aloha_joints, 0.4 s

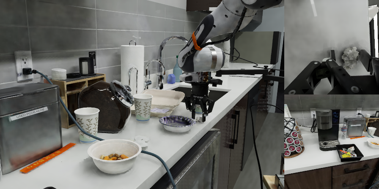R joints -36 27 -23 -110 16 135 -128, 329 -529 15, 0 1 -100, -85 52 1, 49. Camera 380 620 372, 17 -96 -21, -98 -18 0
[-0.633, 0.478, -0.406, -1.916, 0.272, 2.352, -2.228, 0.55]

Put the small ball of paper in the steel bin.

[-0.633, 0.478, -0.406, -1.916, 0.272, 2.351, -2.228, 0.05]
